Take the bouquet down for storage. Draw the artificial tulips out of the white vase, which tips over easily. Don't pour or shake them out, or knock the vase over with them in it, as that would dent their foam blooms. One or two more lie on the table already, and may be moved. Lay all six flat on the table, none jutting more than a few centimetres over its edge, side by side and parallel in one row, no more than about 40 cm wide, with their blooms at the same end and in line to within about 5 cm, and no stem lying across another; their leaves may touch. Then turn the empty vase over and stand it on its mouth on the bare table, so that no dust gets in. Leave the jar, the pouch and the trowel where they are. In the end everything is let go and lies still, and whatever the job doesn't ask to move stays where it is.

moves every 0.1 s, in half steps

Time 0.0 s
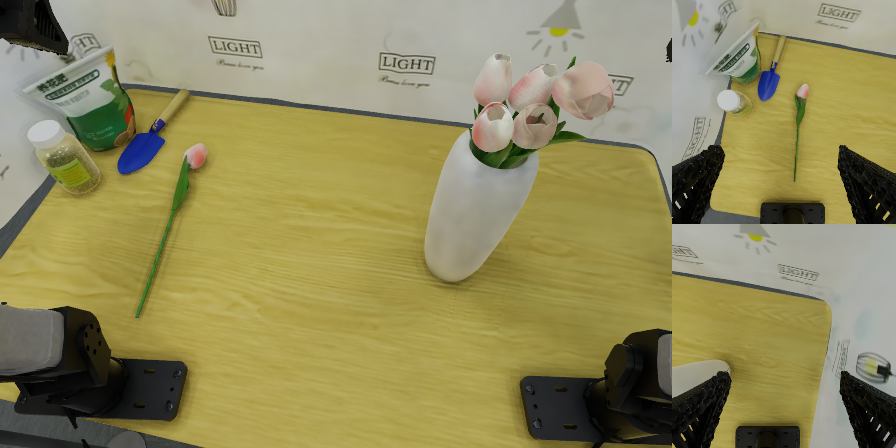C556 R591561336503589545600500495094 L414561345502589546600499497094

R495512497502492504500 L511502502504504498500
R490522497505484507500 L523504504506508494500
R469552489514460512500 L551510511513518489500
R453566485524440518500 L580506518524528482500
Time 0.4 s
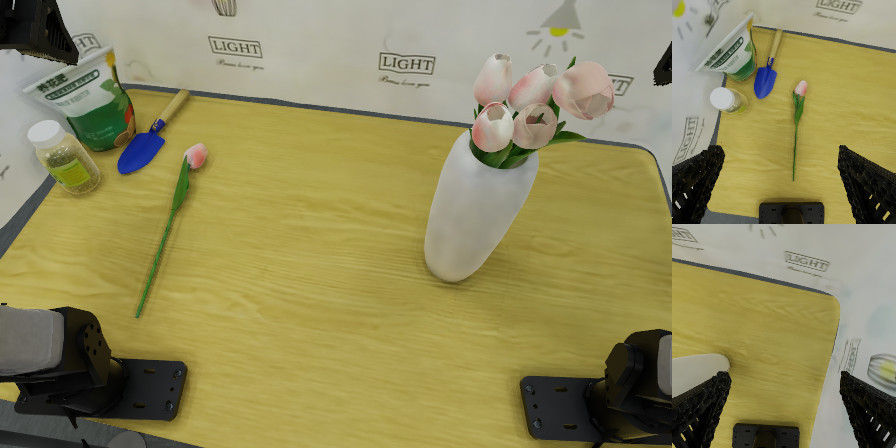C556 R590570334496590542600503503094 L417565345506589544600497494094

R432578477532420521500 L605500521535538476490
R418578483539408520500 L612492525539540472490
R407582481545402519500 L617486530542542471486
R400584477547400518500 L620482532541542468491
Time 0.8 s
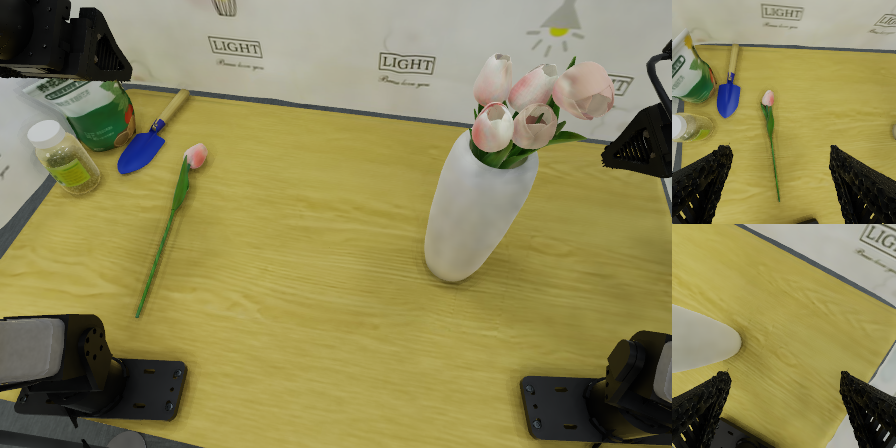C556 R580588327469585542591513540094 L432570346524583551596488473078

R396582468551400520500 L623480531542544467487
R394580460554400522500 L623476527541544466491
R394574455554408526500 L623470522542546464487
R396568452553414528500 L624464516542546464492
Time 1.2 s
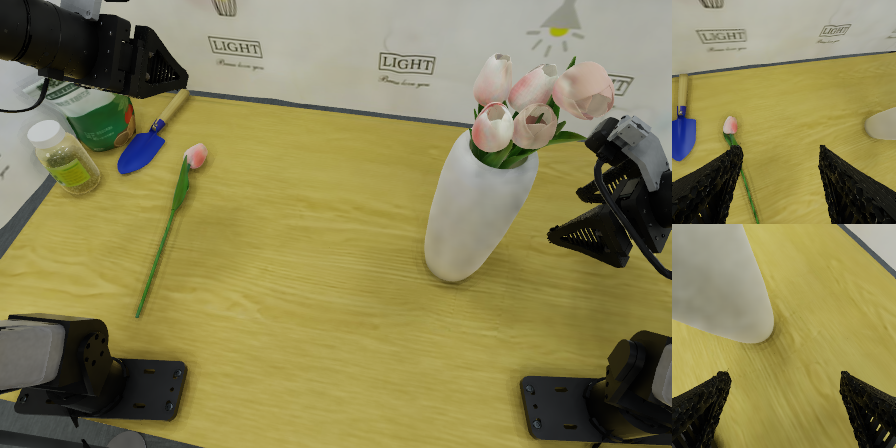C556 R566607317443575534563513577094 L449574349546572552586481452062

R408552463550430529500 L624460509542548464488
R418542474547442531500 L625456503542548464492
R439522490536460530500 L625452496541548461487
R455506502529474526500 L623452490541550461491
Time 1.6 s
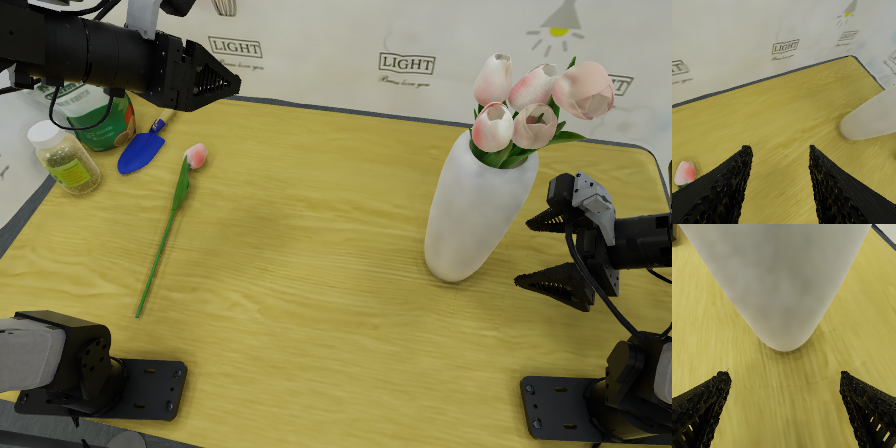C556 R557617313428564527540506591094 L467575348566558548569478432046

R470488508523484520500 L621450482541550461488
R476484505518490517500 L620448476538550462492
R479484497509492517500 L618452471535550463490
R479486493504494516500 L614458466533550463494
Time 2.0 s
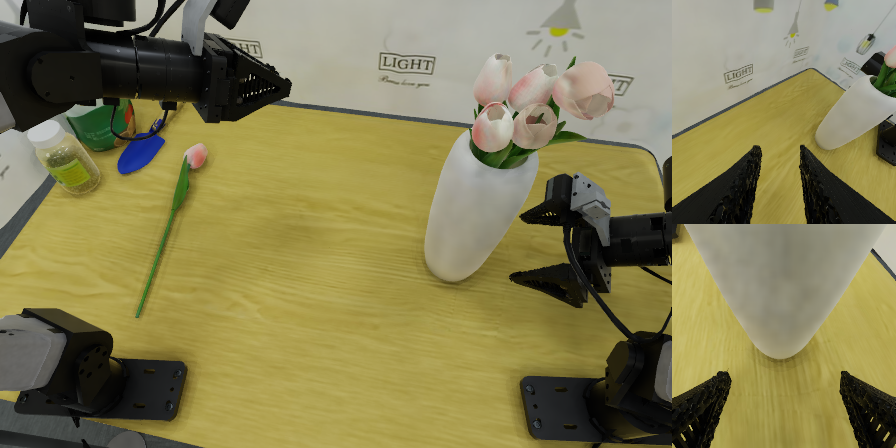C556 R556617314426561529536499593094 L484574344583542537548480415032

R480486491501496514500 L596462465531544467500
R480486491501496514500 L582460466527540469500
R480486491501496514500 L559458474524530475500
R481486489500496516500 L545460478519524479500
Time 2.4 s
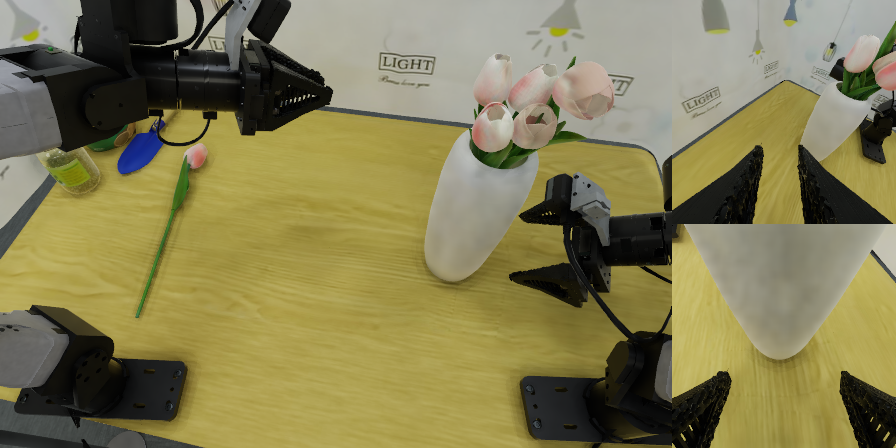C556 R556617315426560530536498593094 L495573341592530526532484406031

R479486488500496516500 L529468482513516485500
R479488488498496515500 L519474488509512489500
R481488489498498515500 L513482489505508491500
R481488489498498515500 L510486490504508493500
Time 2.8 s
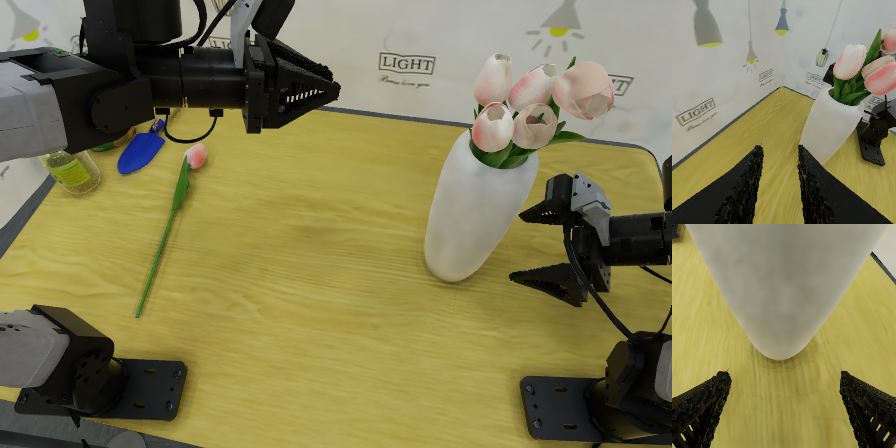C556 R556617315426560530536498593094 L497571340593527524528487405031

R481488489498498515500 L510486490504508493500
R479488488498498515500 L510488490502508492500
R479488488498498515500 L510488490502506492500
R483488490497498512500 L508490491501506494500
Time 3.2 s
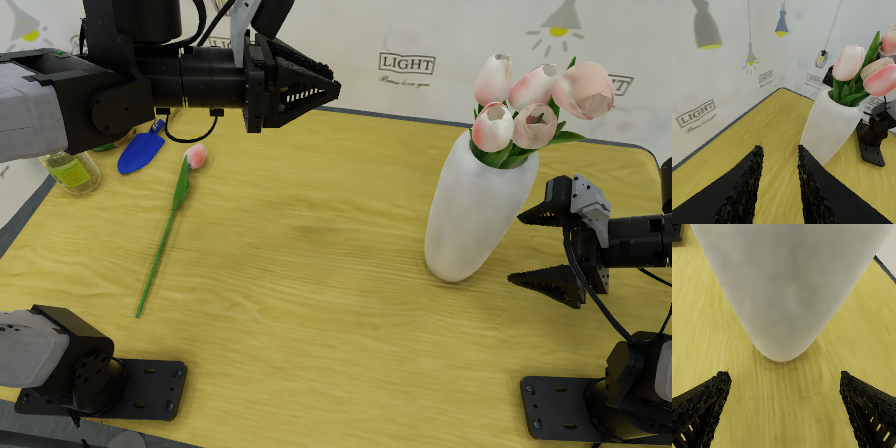C556 R555617314425559529535499594094 L497570340594526524528487405031

R486486492500498512500 L508490491503506495500
R486488492498498511500 L508488491503506495500
R486488492498498511500 L508488491503506495500
R486488492498498511500 L508488491503506495500
R486488492498498511500 L508488491503506495500
R486488492498498511500 L508488491503506495500
R486488492498498511500 L508488491503506495500
R486488492498498511500 L507492492502506497500
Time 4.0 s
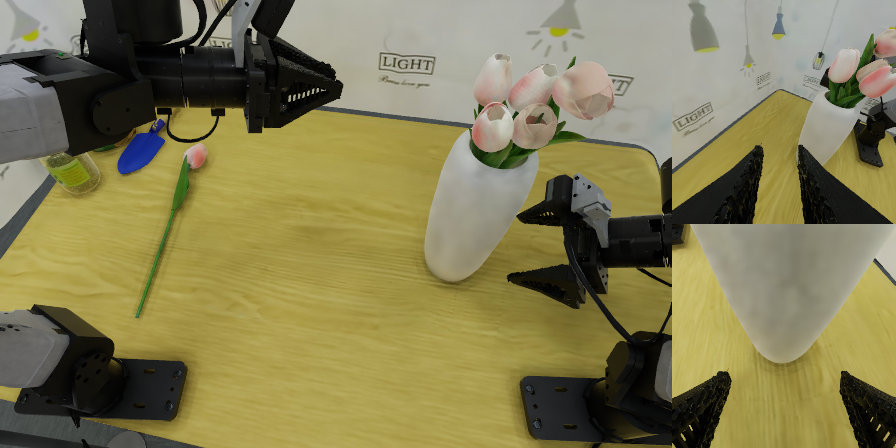C556 R555616314424558530535499594094 L498569339594524523526487404031

R488490493499498509500 L505494496
R491492492499498506500 L501498498
R493496492
R496498491
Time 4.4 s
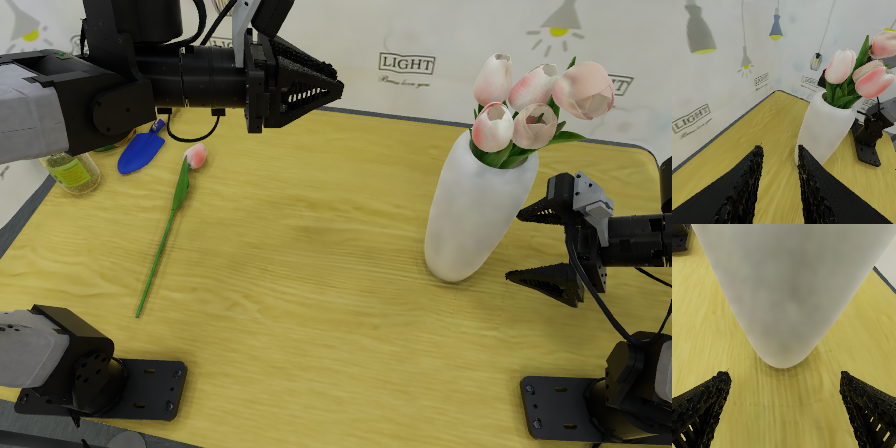C556 R554615314422556530535499594094 L498569339595524522525487404031

R496498491
R496500491
R496500491
R496500491
R496500491
R492506498499500509500 L507502500502502497500
R489512503504500516500 L514506496504506493500
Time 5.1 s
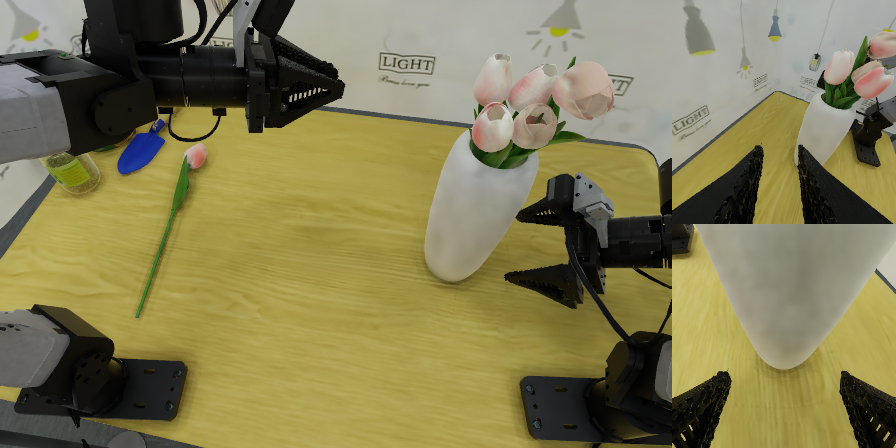C556 R553616314421554529535500594094 L498569339595523521524488404031

R478526510511500534500 L525522489504514486500
R473534523518498545500 L533538479502522480500
R470534531527496550500 L552520470509532473495
R473526542537494551500 L567490464517540466495
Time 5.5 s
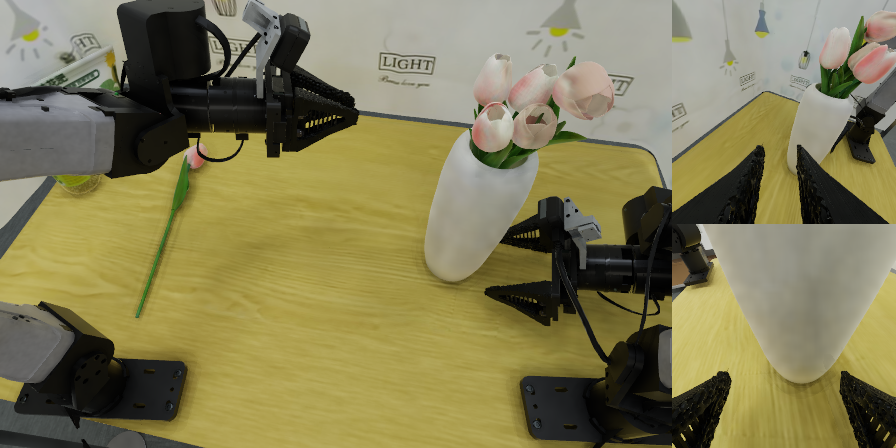C556 R548624312410535526533514593094 L504577337598516510513485402028

R475512548544490544500 L577452466523540465500
R477504549544488539500 L578434469525536468500
R477492544542484531500 L562432480521524475500
R477486540533484526500 L549436491518516480500
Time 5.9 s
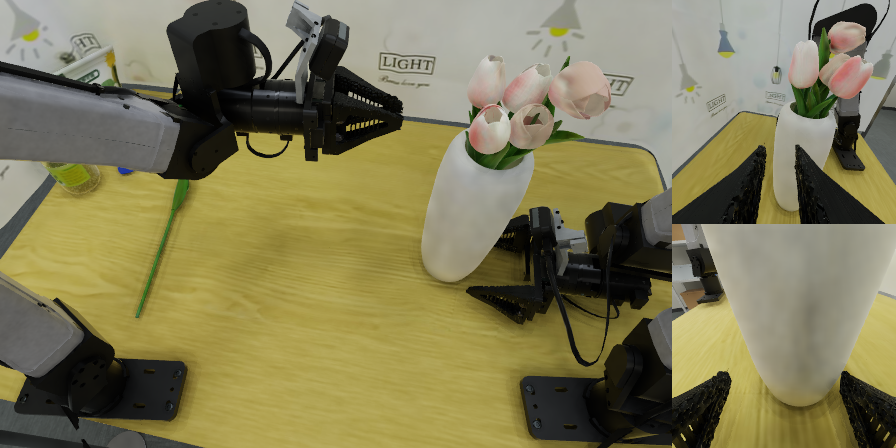C556 R543627315403513522524509597094 L515574332600504493494492401026

R476484537527482518500 L525458496511508488500
R476486530519482515500 L515476502504504493500
R475488523512484511500 L508484502
R476488518507484511500 L507484504
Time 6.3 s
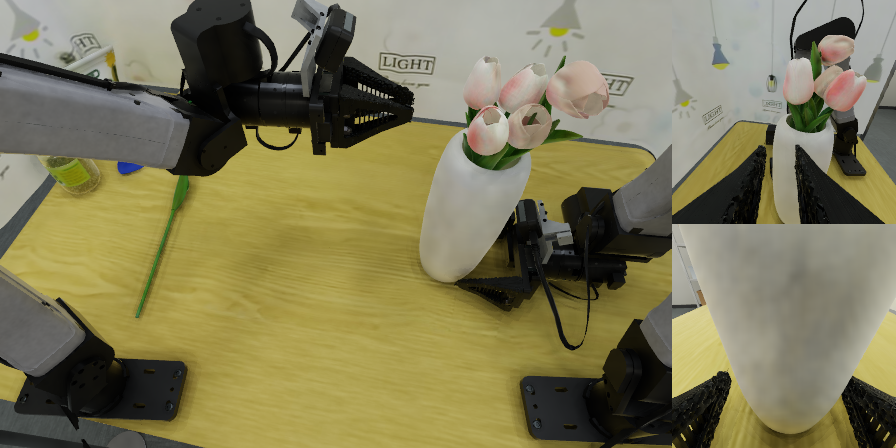C556 R538627318401509513513502599094 L517571332600501491491495401026

R482486515506488510500 L507486504
R486488513503492511500 L507486504
R494490510501496510500 L507488504
R498490511499498509500 L506488506
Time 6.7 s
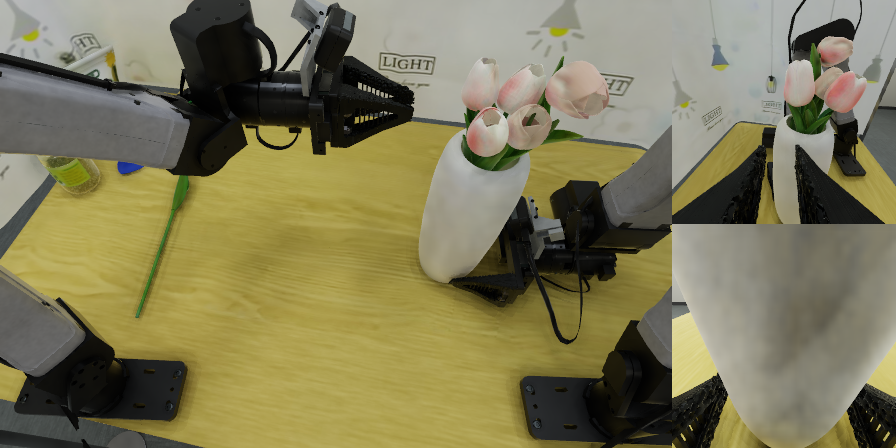C556 R536626318401508509509500600094 L517571332600500490490495401026

R498490511499500509494 L506488506
R498490511499500509494 L507488504
R499490509499500509488 L508490507
R499490509499500509488 L508488507
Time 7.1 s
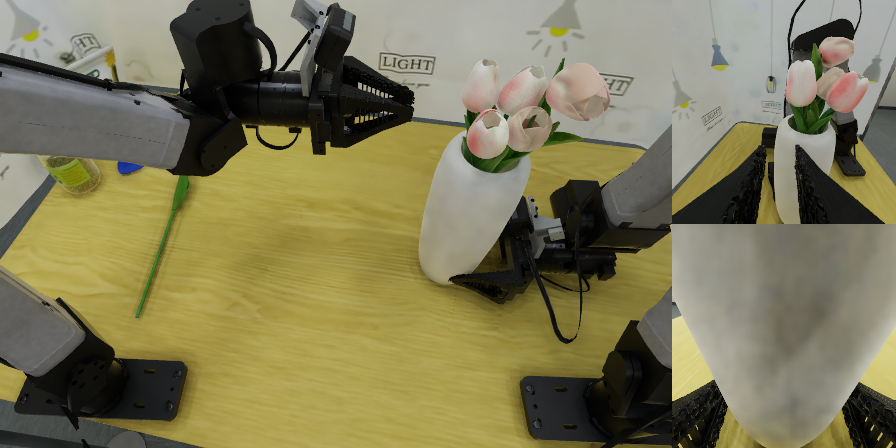C556 R536626319401508509509500600087 L517571332600500490490495401026

R499490509499500509488 L508488507
R499490509499500509494 L506488506
R499490509499500509494 L506488506
R499490509499500509494 L507488504
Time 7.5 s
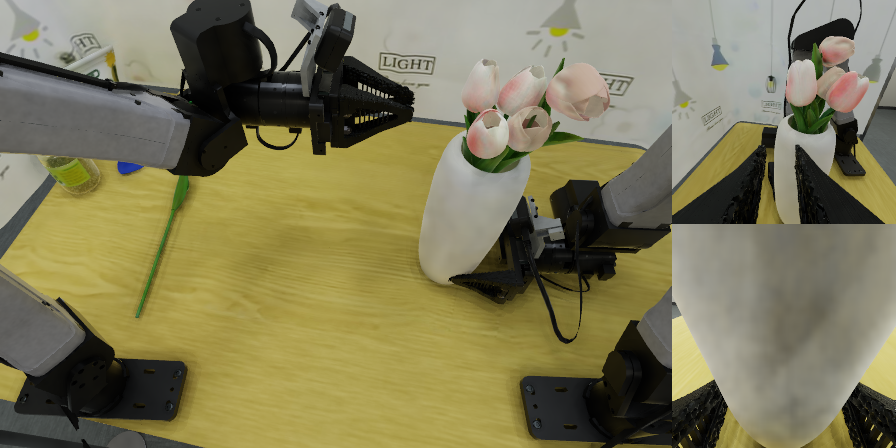C556 R536626319401508509509500600087 L517571332600500490490495401026

R499490509499500509504 L506488506
R499490509499500509500 L506488506
R499490509499500509500 L506488506
R499490509499500509500 L506488506
R499490509499500509500 L506488506
R499490509499500509500 L506488506
R499490509499500509500 L505494503
R499490509499500509500 L503500502
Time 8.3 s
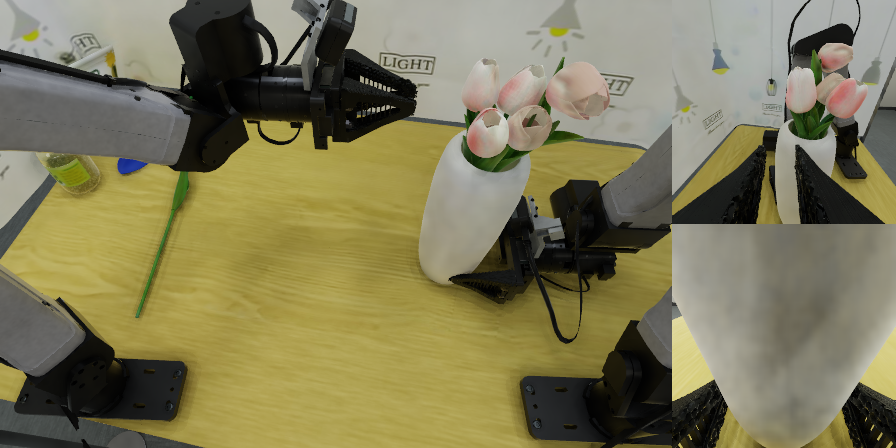C556 R536626319401508509509501600087 L518569332599499490490496401026

R499490509499500509500 L503502502
R499490509499500509500 L502502504
R499490509501500510500 L502502504
R499490509501500510500 L502502504
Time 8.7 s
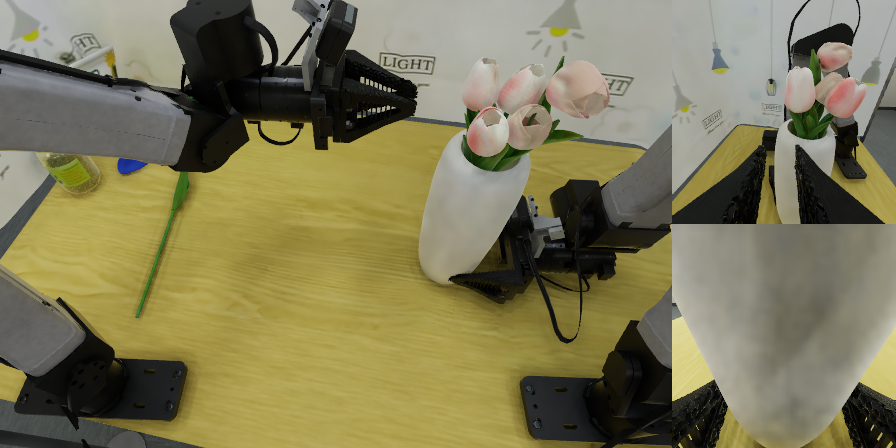C556 R536626319401508509509501600087 L518569332599499490490496401026

R499490509501500510500 L502502504
R499490509499500509500
R500490507499500509500
R500490507499500509500
R500490507499500509500
R500490507499500509500
R500490507499500509500
R500490507499500509500
R500490507499500509500
R500490507499500509500
R500490507499500509500
R500490507499500509500
R500490507499500509500
R500490507499500509500
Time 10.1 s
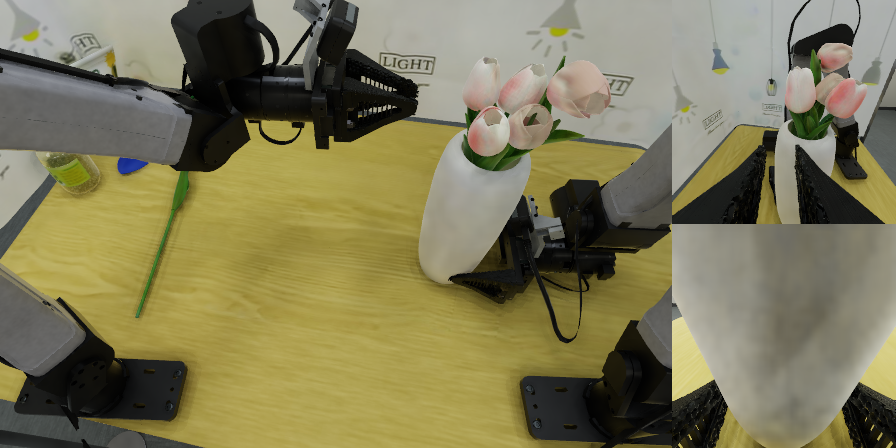C556 R536626319401507509509501600087 L518569332599499490490496401026

R500490507500500507500
R499490506502500508500
R499490506503500506500
R499490506503500506500
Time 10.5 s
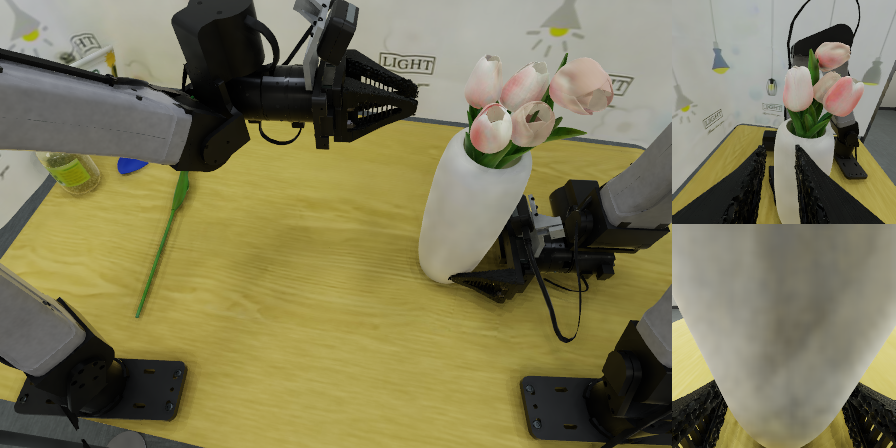C556 R536626319401507509509502600087 L518569332600499490490496401026

R499492506503500506500
R499492506503500506500
R499490506503500506500
R500492504
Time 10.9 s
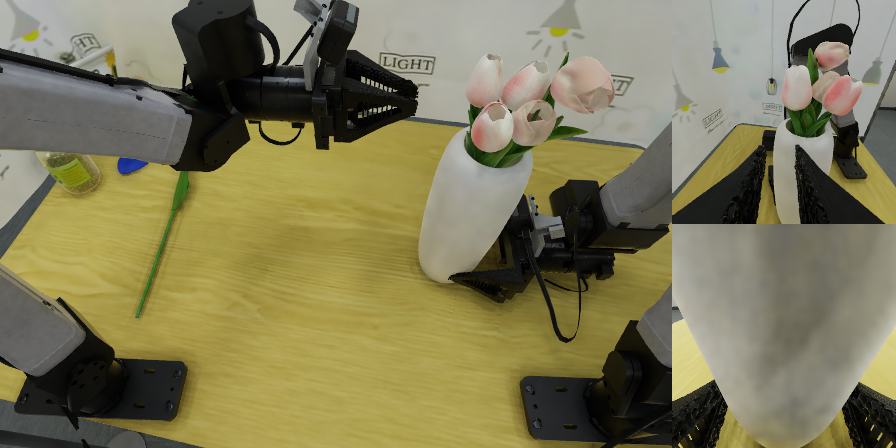C556 R536626319401506509509502600087 L518570332600500490490496401026

R500492504
R500492504504500505500
R500492504
R500492504 L518502492495504497500
R500492504504500505500 L538506485490510494500
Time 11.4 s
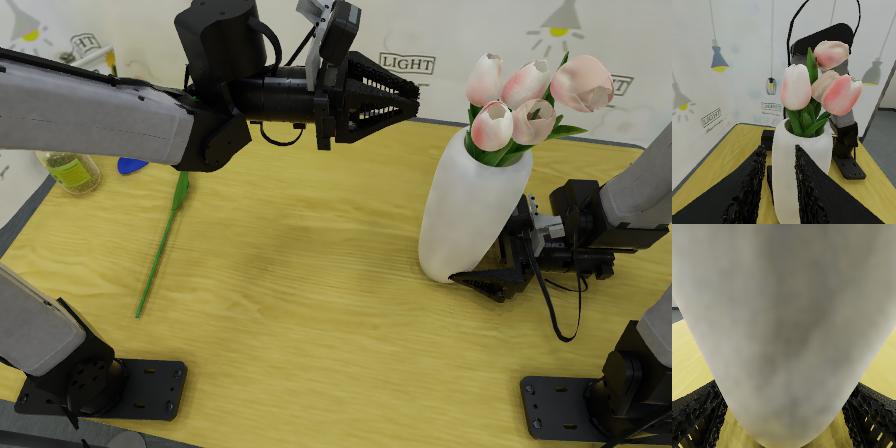C556 R536626319401506509509502600087 L519571332599500489489493401026

R500492504504500505500 L553504480484514491500
R500492504504500505500 L555496481486516485500
R500492504504500505500 L551480483496514484500
R500492504504500505500 L548470484503512483500
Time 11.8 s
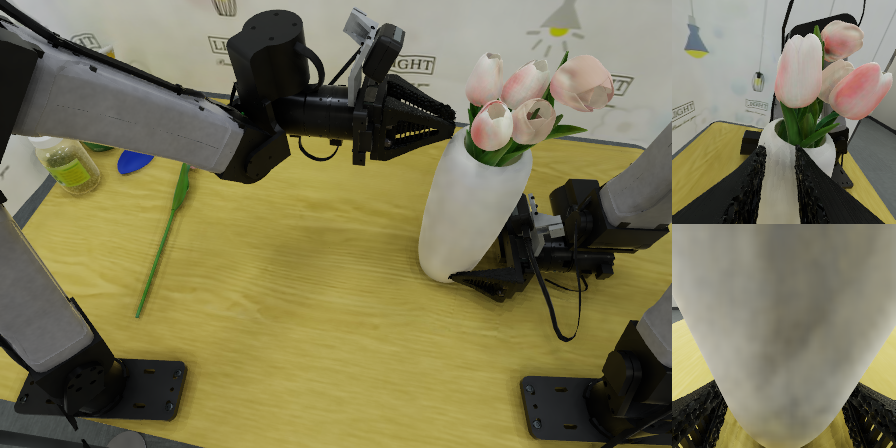C556 R536626319401506509509502600087 L529575329598497481481483403026

R499492502504500505500 L541464484509510484500
R499492502504500505500 L535468488510508487500
R499492502504500505500 L523478492509506489500
R499492502 L515484495508504491500
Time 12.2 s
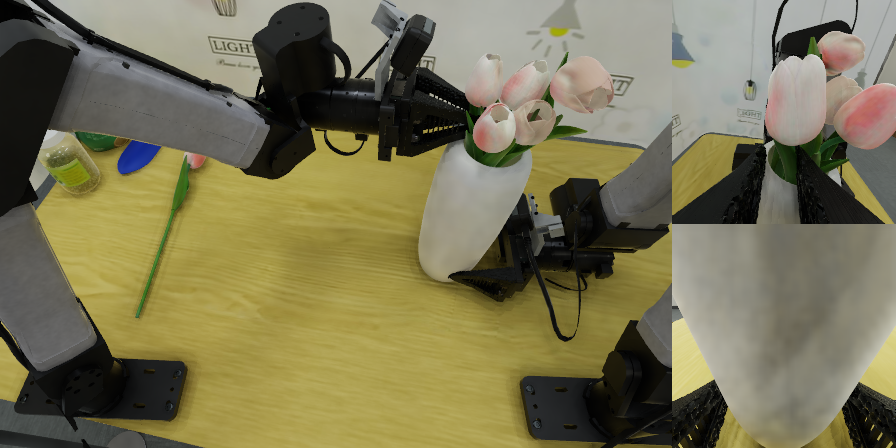C556 R536626320401506509509501600087 L535572327597494476476485404026

R499492502 L506488497507502492500
R500492500 L502488497507502492500
R500492500 L499488497507500492500
R498490499 L499488497507500492500
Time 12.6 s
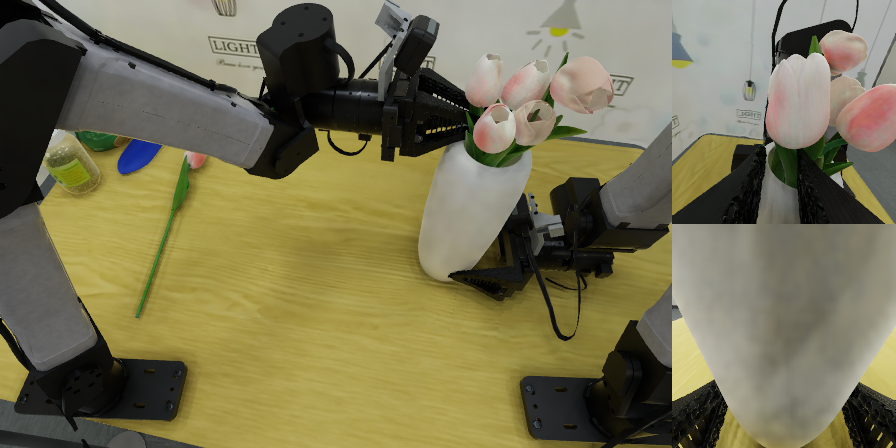C556 R536626320401506509509501600087 L536572327597494476475485404026

R498490499 L499488497506500494500
R498490499 L499488497506500494500
R499490497 L499488497506500494500
R499490497 L499488497507500492500
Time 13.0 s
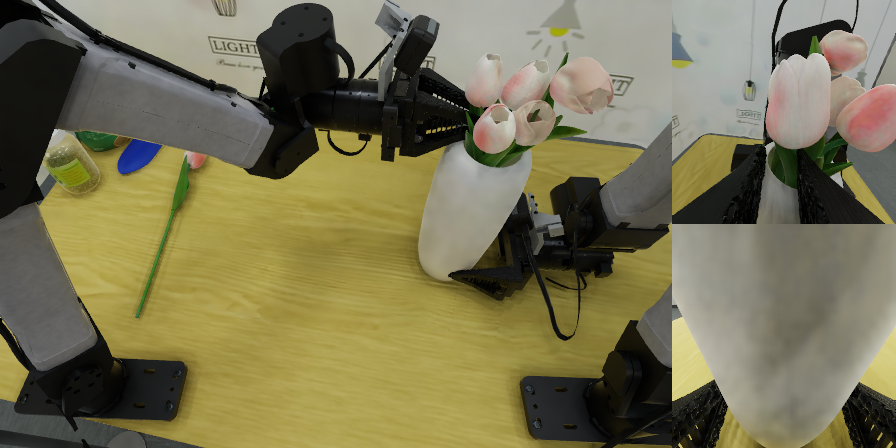C556 R536626320401506509509501600087 L536572327597494476475485404026

R499490497 L499488497506500494500
R499490497 L499488497506500494500
R499490497 L499490497506500494500
R499490497 L499490497506500494500
R499490497 L499490497506500494500
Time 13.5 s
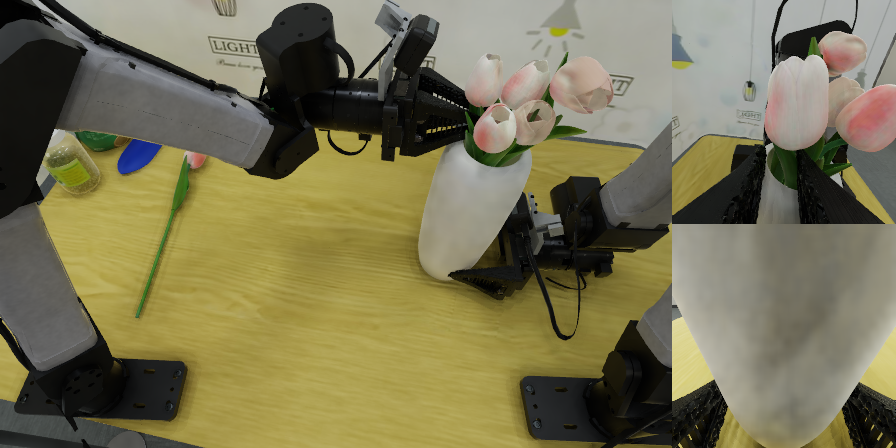C556 R536626320401506509509501600087 L536572327597494476475485404026

R499490497 L499490497506500494500
R499490497 L499490497506500494500
R498490496 L499492497503500495500
R499490497 L498494499
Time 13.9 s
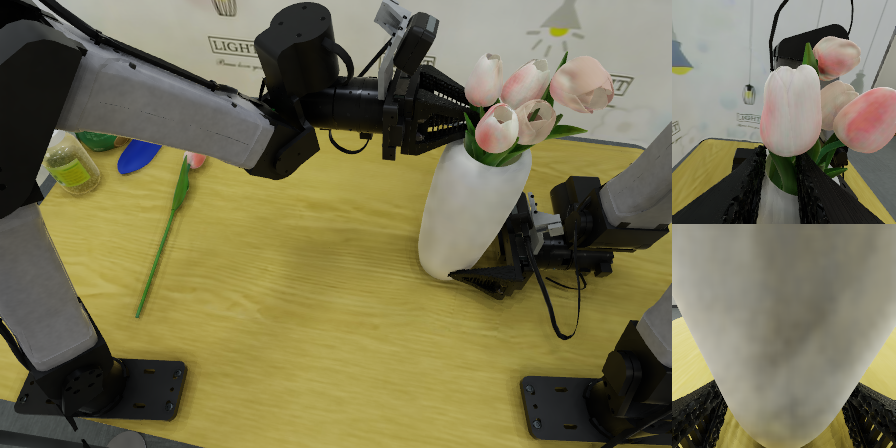C556 R536626320401506509509501600087 L536570326597492476475488404026

R500490496
R499490495
R499490495
R499490495 L499504502
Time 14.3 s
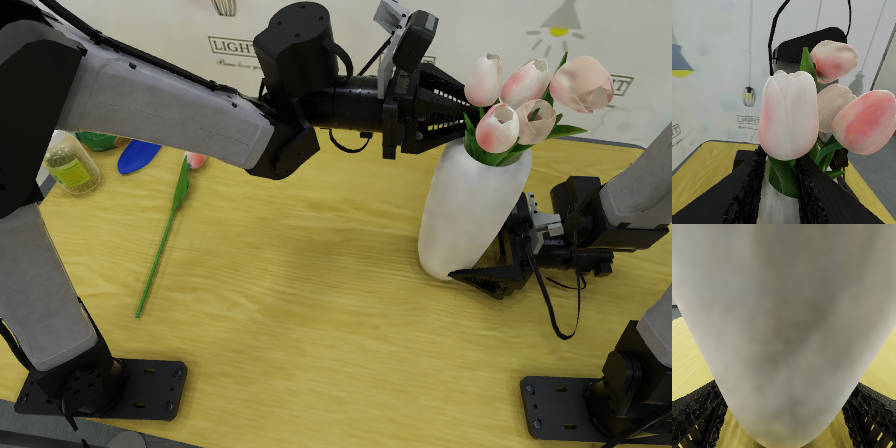C556 R536626320401506509509501600087 L536570326597492476475488404026

R499490495 L500504500
R499490495 L500504500
R499490495 L499504502
R499490495 L499506502
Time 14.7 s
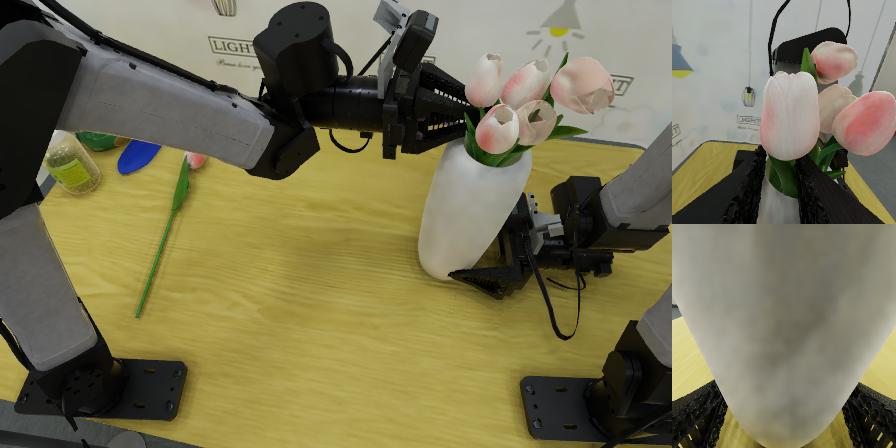C556 R536626320401506509509500600087 L536570326597491476475488404026

R499490495 L499506502
R499490497 L499506502
R500490500 L499506502
R500492500 L499506502
R500492500 L499506502
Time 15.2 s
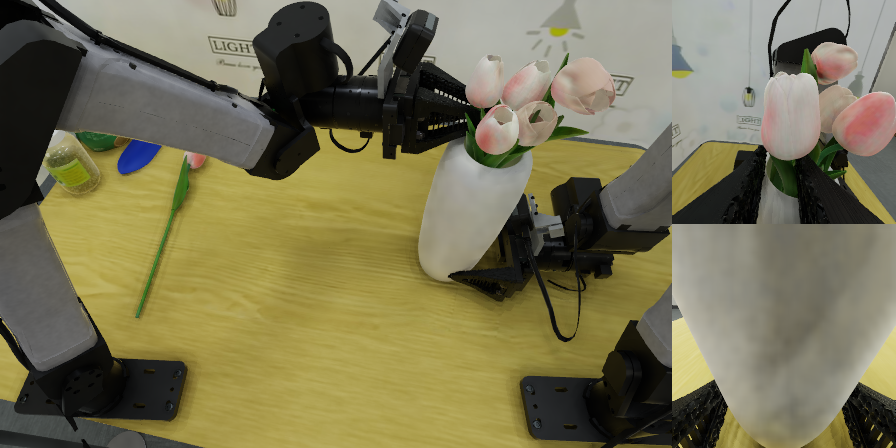C556 R536626320401506509509501600087 L536570326597491476475488404026

R500490500 L499506502499500502492
R500490500 L499506502499500502492
R500492500 L499506502499500502486
R500492500 L499506502499500502488
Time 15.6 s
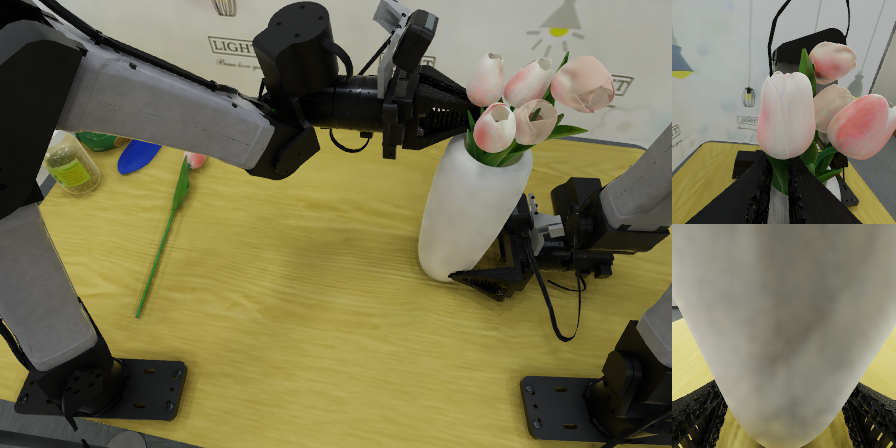C556 R536626320401506509509501600087 L536570326597491475475488404012

R500492500 L499506502499500502490
R500492500 L499506502502500501492
R500492500 L499506502502500501493
R500492500 L501506503502500501493
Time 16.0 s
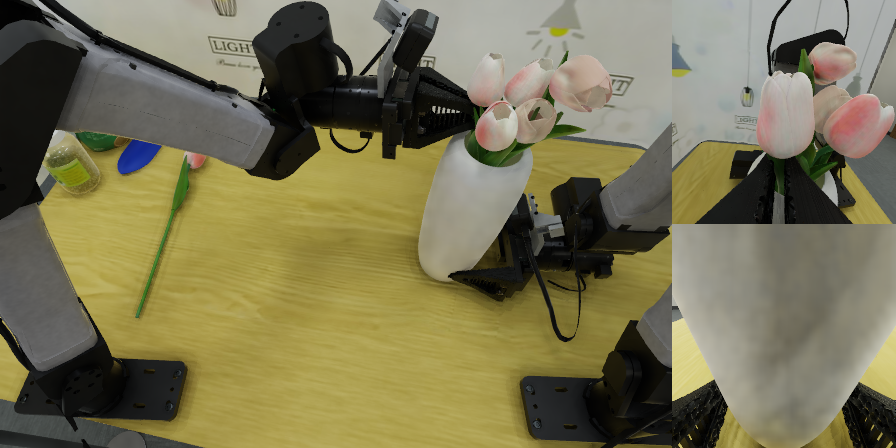C556 R536626320401506509509501600087 L536569326596491475474487404008

R500492500 L500506504502498501495
R500492500 L500506504
R500492500 L500500504
R500492500 L497492505
R500492500 L495472509
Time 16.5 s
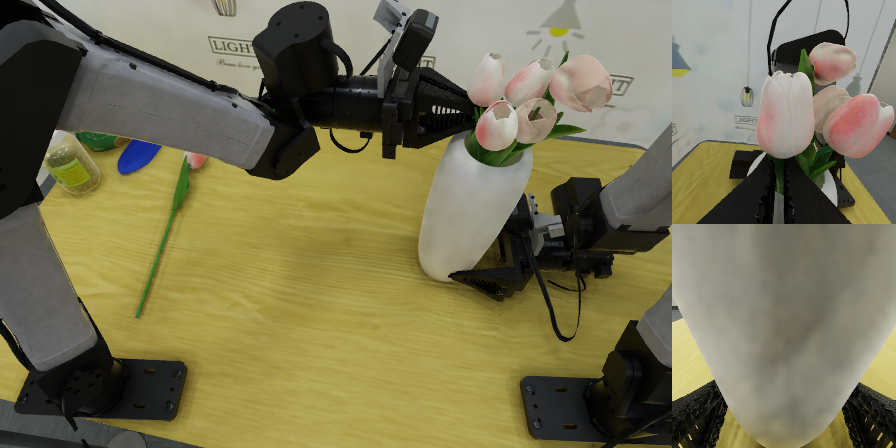C556 R536626320401506509509501600087 L536569326596491475474487404007

R500492500 L494454510
R500492500 L491430511
R500492500 L487408511
R500492500 L481390512506498497494
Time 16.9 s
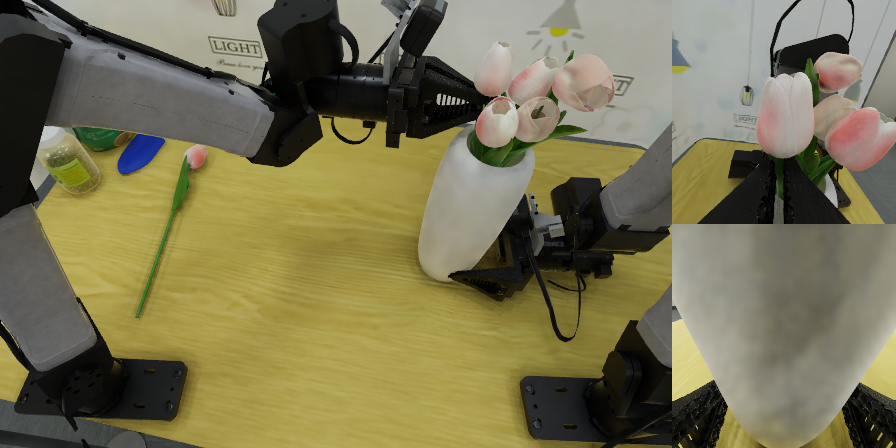C556 R536626320401506509509501600087 L537566328596493474474484405007

R500492500 L476382509508498493494
R500492500 L478404501507500495494
R500492500 L480430495
R500492500 L482450494
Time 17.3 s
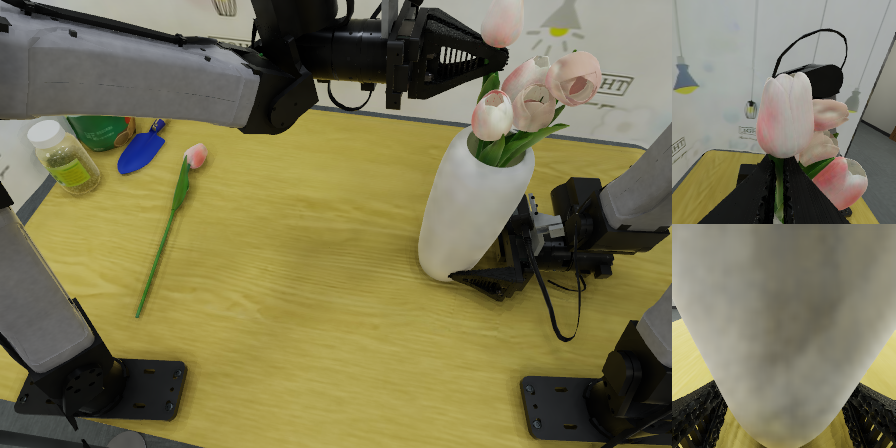C556 R536626320401506509509501600087 L536556329597492475475486404007

R500492500 L483458493
R500492500 L483458493
R500492500 L483456493505500496494
R500492500 L482456492505500496494
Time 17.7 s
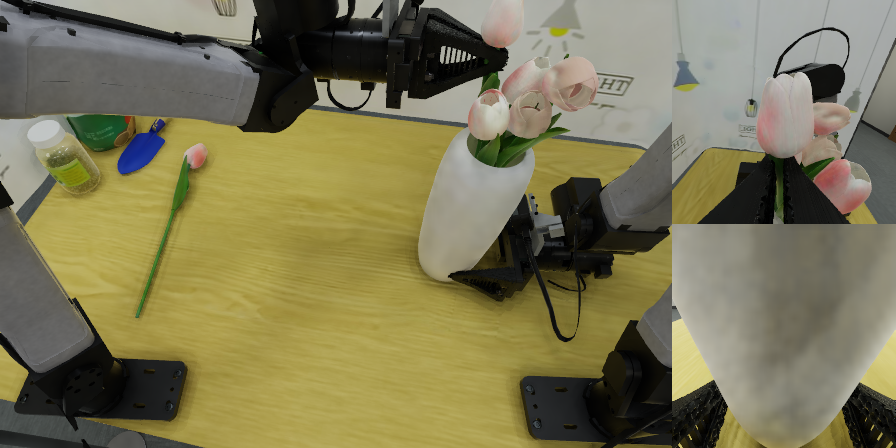C556 R536626320401506509509501600087 L536557330597493476475485404007

R500492500 L482456492506500497494
R500492500 L483456490506502497494
R500492500 L483454490506502497494
R498492499 L483454490507502495494
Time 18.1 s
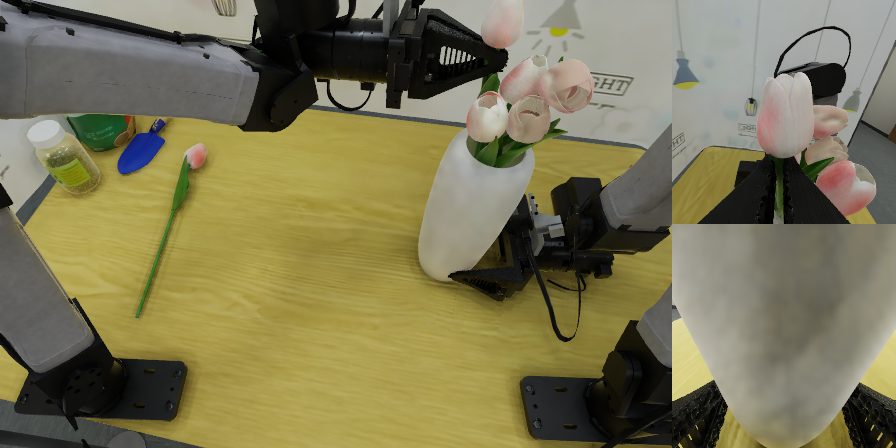C556 R536626320401506509509501600087 L536557330597494476475484405007

R498492499 L482454492508500493494
R498492499 L482454492508500493494
R498492499 L483454490508500493494
R498492499 L483454490508502493494
R498492499 L483454490508502493494
R498492499 L483454490508502493494
R498492499 L482454492508500493494
R500492500 L482454492508500493494
R498492499 L482454492508500493494
R498492499 L483454490508502493494
R498492499 L483454490508502493494
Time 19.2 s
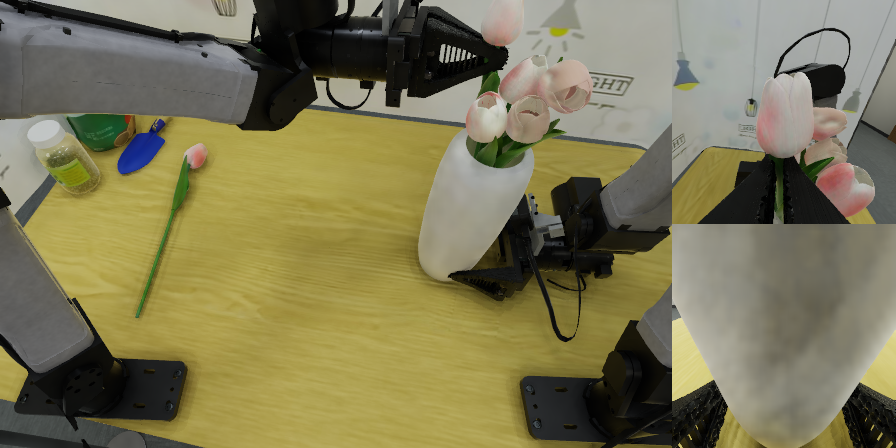C556 R536626320401506509509501600087 L536556330597493476475484404007

R498492499 L484458491507502495494
R500492500 L486466492505502496494
R498492499 L487468495505500496494
R498492499 L489470496505500496495
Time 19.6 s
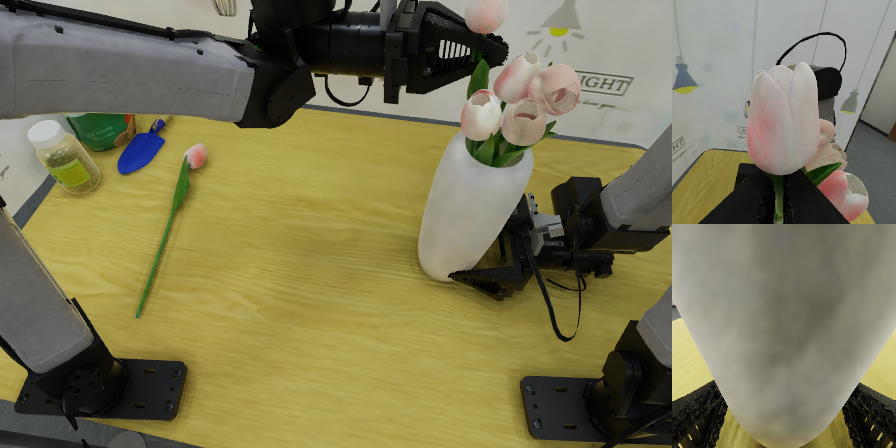C556 R536626320401506509509501600087 L536555329597493475474485405006

R498492499 L489470496505500496495
R498492499 L487470495505500496495
R498492499 L486456496505500496495
R498492499 L485444498505500496495
R498492499 L480408498506496497495
R498492499 L474378497509494496495
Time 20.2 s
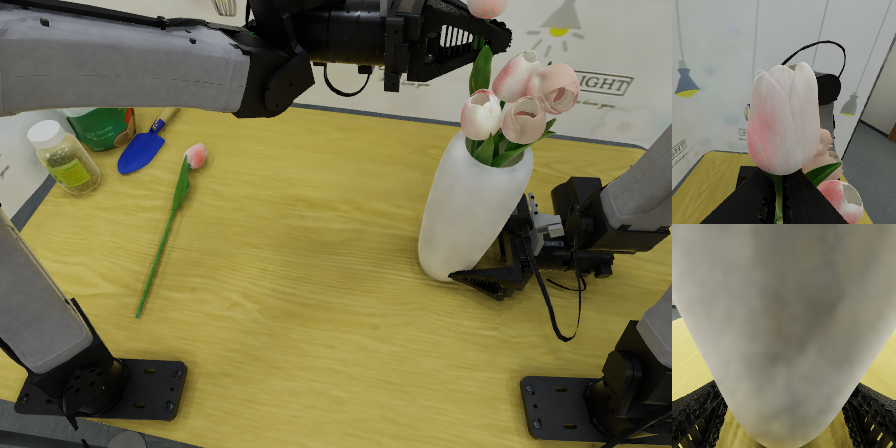C556 R536626320401506509509501600087 L535550330597493475474485404005

R498492499 L468350488512486495495
R498492499 L463342484514480496496
R500492500 L462348474514472496496
R500492500 L465356468513466498496
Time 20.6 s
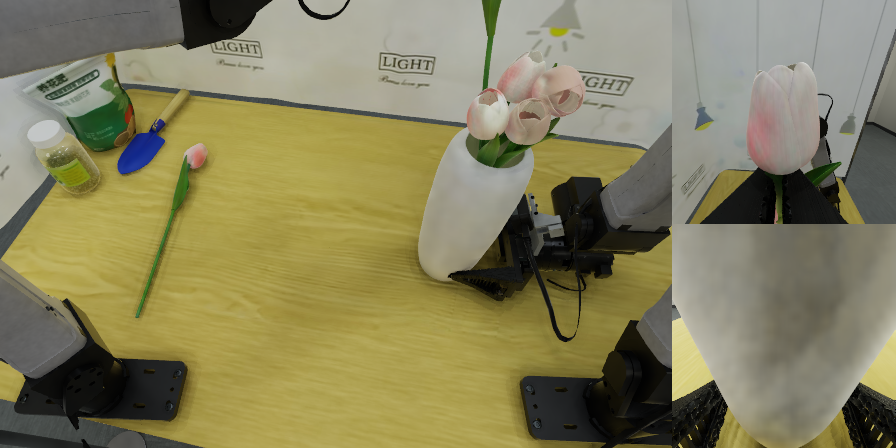C556 R536626320401506509509501600087 L530525328598490483482494402005

R500492500 L465364457512462500496
R500492500 L466368443511462502496
R500492500 L460368433511460502496
R500492500 L452366431509460501496
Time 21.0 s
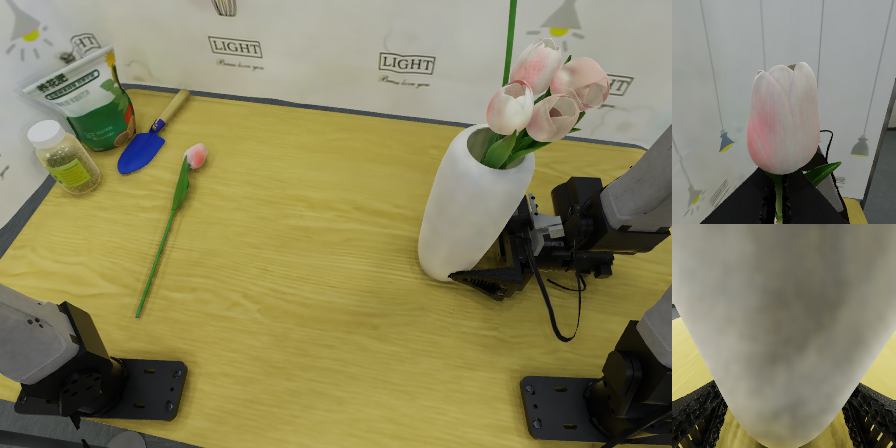C556 R536626320401506509509500600087 L526501318599486498498504400005

R500492500 L422440467502456517496
R500492500 L396516509494448534496
R500492500 L396606556483448550496
R498492499 L411654583476452558496
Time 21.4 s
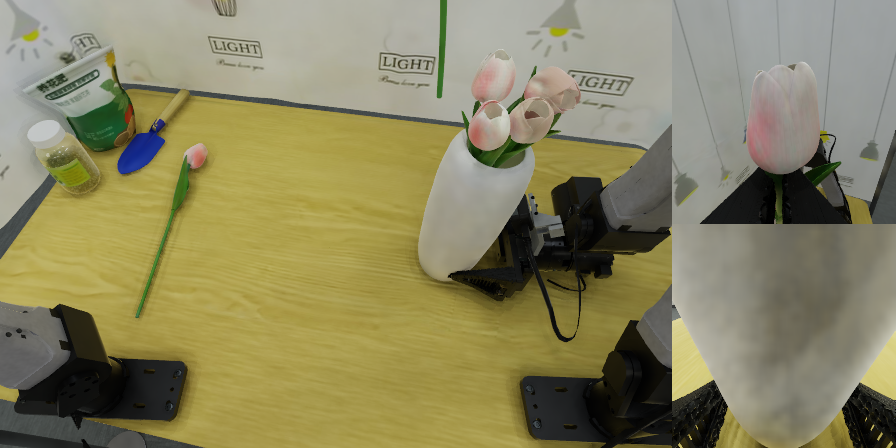C556 R536626320401506509509501600087 L511495315598494518518505402005

R498492499 L434690596468460560496
R500492500 L446700594462466559496
R498492499 L443692583459470555496
R498492499 L434674571460472549496
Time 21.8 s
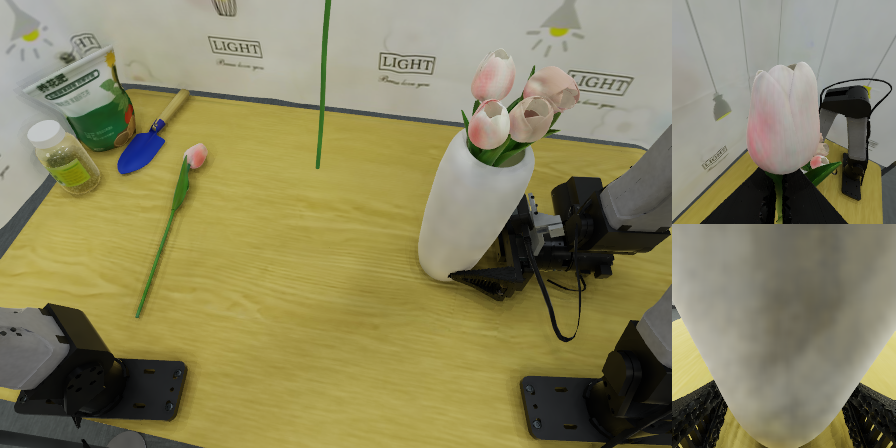C556 R536626320401506509509501600087 L502523331590526535538493408005

R500492500 L427662562460474542496
R500492500 L427664559456476540496
R498492499 L424666556452476539496
R498492499 L423664553449476537496
